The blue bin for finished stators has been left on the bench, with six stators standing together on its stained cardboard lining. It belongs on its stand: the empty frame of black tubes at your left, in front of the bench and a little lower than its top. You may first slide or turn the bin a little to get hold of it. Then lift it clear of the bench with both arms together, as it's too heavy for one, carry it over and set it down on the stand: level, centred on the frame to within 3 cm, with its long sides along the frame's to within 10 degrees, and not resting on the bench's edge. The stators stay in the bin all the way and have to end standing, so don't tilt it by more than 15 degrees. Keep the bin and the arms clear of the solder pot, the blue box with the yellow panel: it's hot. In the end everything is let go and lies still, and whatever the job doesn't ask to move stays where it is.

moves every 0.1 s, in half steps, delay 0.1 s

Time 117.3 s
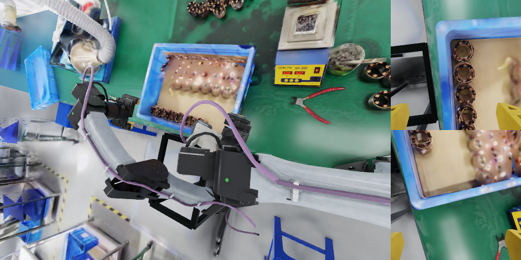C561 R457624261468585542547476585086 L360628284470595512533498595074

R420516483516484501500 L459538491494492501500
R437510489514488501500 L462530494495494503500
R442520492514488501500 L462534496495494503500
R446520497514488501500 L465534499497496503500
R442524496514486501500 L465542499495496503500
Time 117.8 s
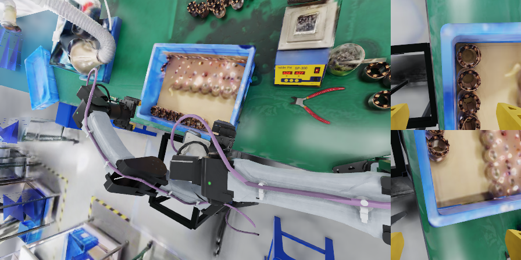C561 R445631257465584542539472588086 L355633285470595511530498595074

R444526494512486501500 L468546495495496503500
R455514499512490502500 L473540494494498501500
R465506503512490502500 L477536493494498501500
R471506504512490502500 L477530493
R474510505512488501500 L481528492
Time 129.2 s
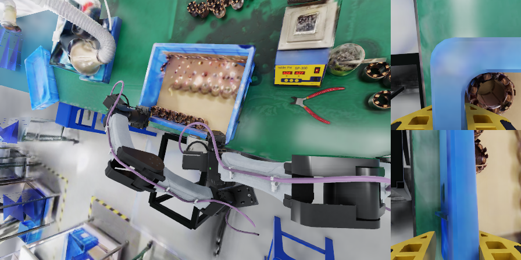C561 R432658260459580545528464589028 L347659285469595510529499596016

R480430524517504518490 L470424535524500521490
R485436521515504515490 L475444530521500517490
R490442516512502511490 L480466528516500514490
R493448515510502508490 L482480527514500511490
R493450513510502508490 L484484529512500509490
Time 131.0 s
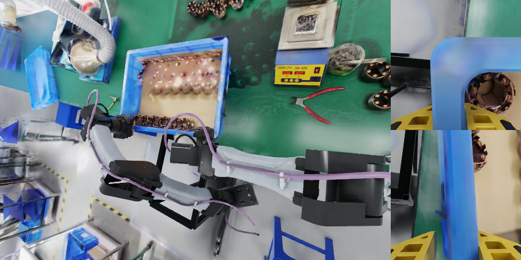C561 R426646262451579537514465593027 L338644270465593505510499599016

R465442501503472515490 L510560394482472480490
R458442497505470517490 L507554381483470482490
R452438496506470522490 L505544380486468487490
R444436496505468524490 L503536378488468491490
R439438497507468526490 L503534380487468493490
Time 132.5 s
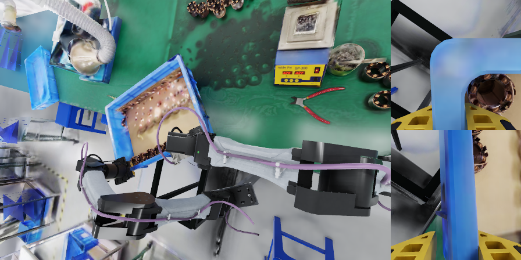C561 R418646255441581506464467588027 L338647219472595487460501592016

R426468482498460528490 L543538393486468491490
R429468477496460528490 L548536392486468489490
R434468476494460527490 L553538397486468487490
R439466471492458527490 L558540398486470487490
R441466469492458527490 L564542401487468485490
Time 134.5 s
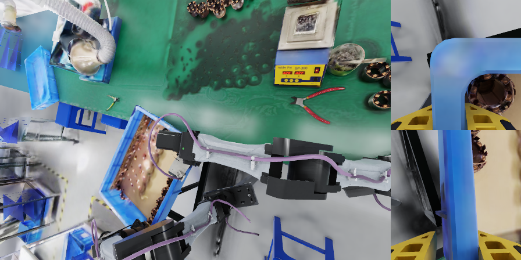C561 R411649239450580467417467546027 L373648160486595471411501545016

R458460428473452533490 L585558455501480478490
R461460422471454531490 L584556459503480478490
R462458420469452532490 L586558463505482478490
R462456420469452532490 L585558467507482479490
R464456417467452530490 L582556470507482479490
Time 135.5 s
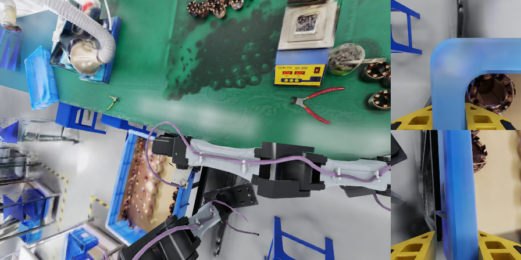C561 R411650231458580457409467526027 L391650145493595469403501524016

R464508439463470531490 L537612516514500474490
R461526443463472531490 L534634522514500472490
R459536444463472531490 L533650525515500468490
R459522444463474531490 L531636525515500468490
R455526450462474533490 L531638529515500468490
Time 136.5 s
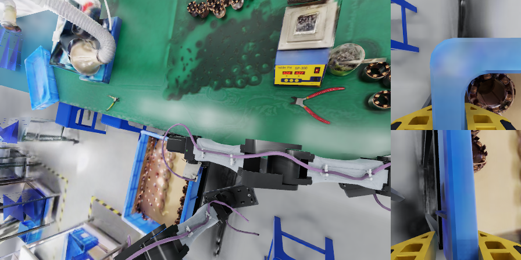C561 R409674233460581458409468526027 L388675147494595470403502524016

R462520455462474535490 L558622537509496469490
R465516454462472535490 L562616534507494469490
R467510452462474533490 L565610532507494469490
R469506455462474533490 L567604533506494471490
R471502455462474533490 L569598533506494471490
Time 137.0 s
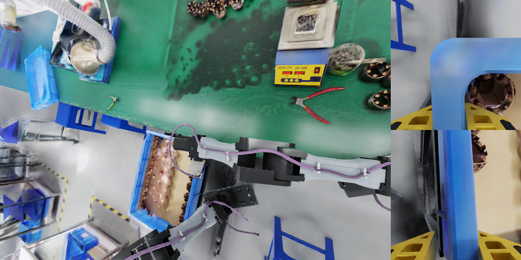C561 R408683233460581458409468526027 L388684148494595470403502524016

R471500453462474533490 L569596533506494471490
R475498454463474529490 L569586533506496471490
R477496454464476527490 L568576535507496469490
R485500456465478521490 L568568535509496469490
R493508456466480515490 L568566537509498467490
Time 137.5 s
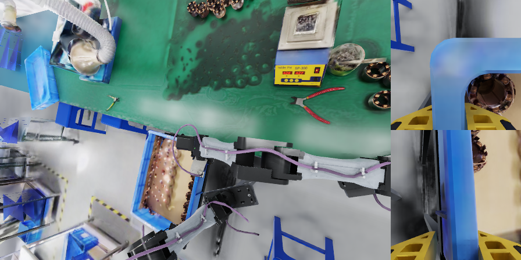C561 R408686234459581458409468526027 L388688148494595470403501524016

R505524458468482507490 L567562539511498468490
R514538462469484502490 L567562541511500468490
R520544463470486498490 L567560543513500468490
R526552463471486494490 L567558543513500468490
R532560464471488490490 L566558545513500468490
R536564465472488488490 L566556545515502466490
R540568466472488486490 L566556547515502466490
R544574466473490484490 L566556547515502466490
R548578467476490480490 L565554549515502466490
R552582468474490478490 L565554549517502467490
R554584467474490478490 L565554549517502467490
R554584467474490478490 L565554549517502467490
R554584467474490478490 L565554549517502467490
R554584467474490478490 L567554549517502467490
R554584467474490478490 L565552549517502467490
R554584467474490478490 L566552547515502466490
R554580467476492477490 L568550547515502466490
R554574467478492477490 L572550546516502464490
R554574467478492477490 L572550544516502464490
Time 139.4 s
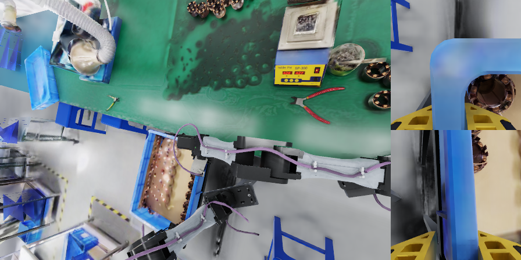C561 R407687234459581457409467526027 L387688149493595470403500524016

R554574467478492477490 L572550544516502464490
R554574467478492477490 L572550544516502464490
R554574467478492477490 L572550544516502464490
R554574467478492477490 L572550544516502464490
R554574467478492477490 L570550544515502466490
R554574467478492477490 L570548544515502466490
R554574467478492477490 L570548544515502466490
R554574467478492477490 L570548544515502466490
R554574467478492477490 L570548544515502466490
R554574467478492477490 L570548544515502466490
R554574467478492477490 L570544544513502466490
R554572467476492477490 L571540542513500466490
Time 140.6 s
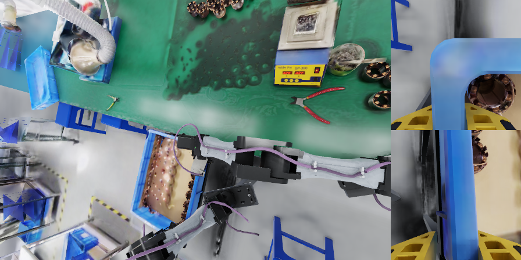C561 R407687234459581458409467526027 L387689149493595471403500525016

R555572465476492477490 L571538542513500466490
R555572465476492477490 L571538542513502466490
R554572467476492477490 L571538542513502466490
R555572465476492477490 L571538542513502466490
R555572465476492477490 L571538542513500466490
R554572467476492477490 L571538542513500466490
R555572465476492477490 L571538542513500466490
R555572465476492477490 L571538542513502466490
R555572465476492477490 L571538542513502466490
R555572465476492477490 L571538542513502466490
R555572465476492477490 L571538542513500466490
R555572465476492477490 L571536542513500468490
R555572465476492477490 L571536542513500466490
R555572465476492477490 L571536542513502466490
R555572465476492477490 L571536542513502466490
R555572465476492477490 L571536542513502466490
R555572465476492477490 L571536542513500466490
R555572465476492477490 L571536542513500468490
R555572465476492477490 L569534539513500468490
R553572464476492477490 L569534539513502468490
R555572465476492477490 L569534539511502468490
R555572465476492477490 L569532539511500468490
R555572465476492477490 L569532539511500468490
R553572464476492477490 L569532539511500468490
R553572464476492477490 L569532539511502468490
R553572464476492477490 L569532539511502468490
R553572464476492477490 L569532539511502468490
R553572464476492477490 L569532539511500468490
R553572464476492477490 L569532539511500468490
R553572464476492477490 L569532539511500468490
R553572464476492477490 L569532539511502468490
R553572464476492477490 L569532539511502468490
R553572464476492477490 L569532539511502468490
R555572465476492477490 L569532539511500468490
R553572464476492477490 L569532539511500468490
R553572464476492477490 L569532539511500468490
R553572464476492477490 L569532539511502468490
R553572464476492477490 L570532537511502468490
R553572464476492477490 L569532539511502468490
R553572464476492477490 L569532539511500468490
R553572464476492477490 L569532539511500468490
R553572464476492477490 L569532539511500468490
R553572464476492477490 L569532539511502468490
R553572464476492477490 L569532539511502468490
R554558468478492479540 L569530539511502468540
R553542472478492479540 L567528539511500470540
R553508483482496480540 L559496539511500476540
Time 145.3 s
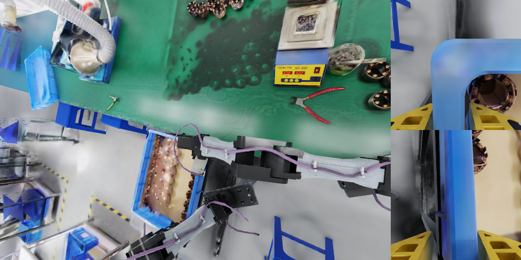C561 R407688235457580459410463521064 L387690149495595469403503526054

R555470489481502475529 L551466537514498483540
R556432496480506477524 L539430537515498489534
R553390499482508480511 L529414537514498491515
R551362499481508484500 L527414538516498491500
R552360497481508482500 L530424543519498488500
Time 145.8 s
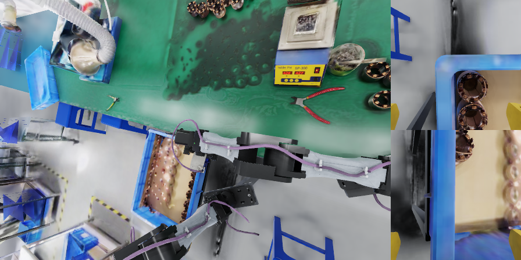C561 R406675242452580465412456519092 L382669147485591462404495526093

R553412483476506477500 L543470546525498481500
R555462471473506472500 L552514546528498475500
R560502460470504467500 L558544547528498473500
R562518456469504465500 L554550544528498473500
R559516455468504467500 L547548539525498477500
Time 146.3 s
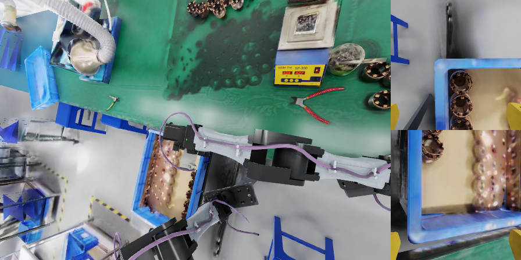C561 R406662246448580469414451518092 L382660148485591462403494525093

R557514455468504467500 L545546538523500478500
R557514455468504467500 L544544536523500480500
R557514455468502469500 L544544536523500480500
R555512454468502469500 L544544536523500480500
R553512454468504469500 L544544536523500480500
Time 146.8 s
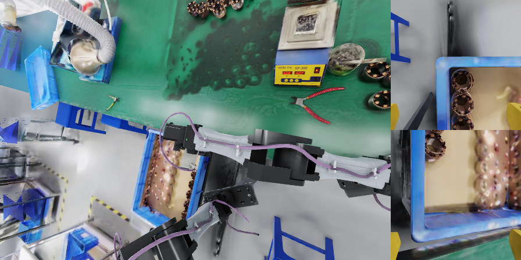C561 R406663246449580469414452518092 L382660148485591462403495525093

R553512454468504469500 L542544535523500480500
R552510456467504471500 L540544535523500480500
R553510454467504471500 L537540530520500482500
R551510454467504471500 L533538527518500483500
R551512454467504471500 L531538525515500485500
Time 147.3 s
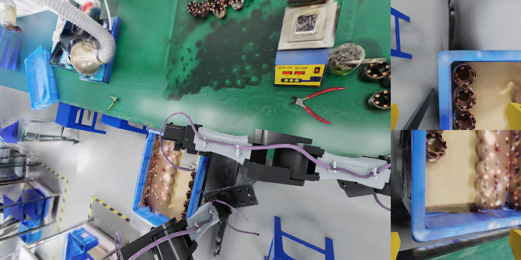C561 R406663246449580469414452518092 L384661150487593465403496526093

R551510454467504471500 L530536525515500485500
R553510454467504471500 L530536523515498485500
R553510454467504471500 L530536523515498485500
R551512454467504471500 L530536523515498485500
R551512454467504471500 L530536523515498485500
R551510454467504471500 L530536523515498485500
R551510454467504471500 L526532522513500486500
R551510454467504471500 L521522517510500490500
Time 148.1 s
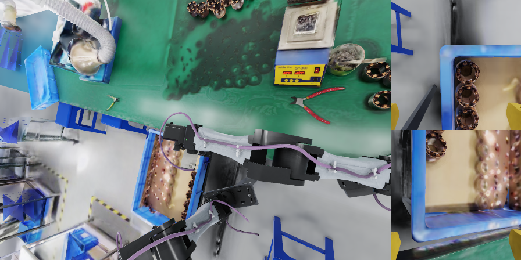C561 R406663246449580469414452518092 L386664152491595469403499525093

R551510454467504471500 L510510508505500495500
R550510455467504471500 L505504503
R550510455467504471500 L504504501
R546508459469502473500 L504504501
R541506460470502475500 L504504501
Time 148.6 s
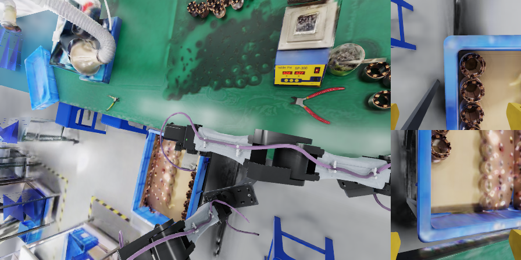C561 R408664245452581468412456519092 L387665153492595471403500526093

R537504461472502478500 L504504501
R535504462472504480500 L504504501
R535502462474504480500 L504504501
R535502462474504480500 L504502501
R535502462474502480500 L504502501
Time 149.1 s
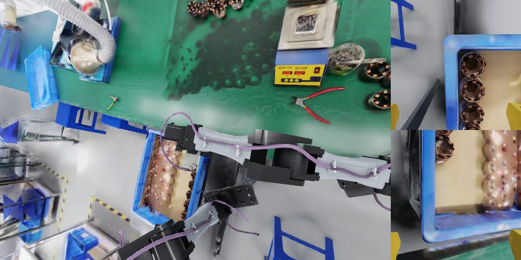C561 R409664245453582467412457520092 L387665153493595471403500526093

R535502462474502480500
R535502462474502480500
R535502462474502480500
R535502462474502480500
R532502466475502482500
R526502473481502486500
R519500479486500489500
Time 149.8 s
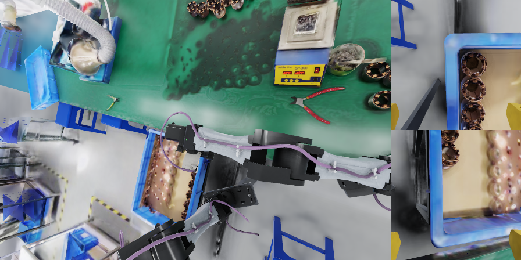C561 R411664242456581462410462524092 L387665153493596471403501526093

R516500483490500492500
R515500487490500492500
R513500488491500494500
R513500488491498494500
R513500486493498494500
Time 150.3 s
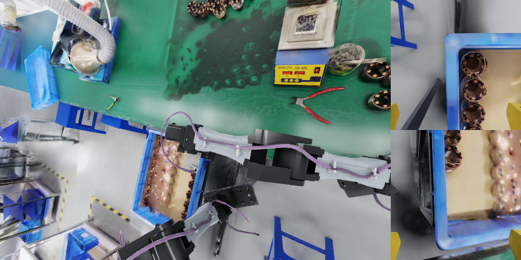C561 R411664242457581461410464525092 L387665153493596471403501525093

R513500486493498494500
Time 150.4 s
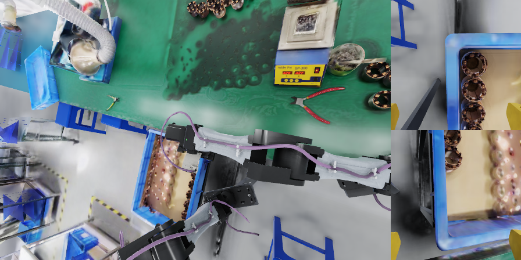C561 R411664242457581461410464525092 L387665153493596471403501525093

done
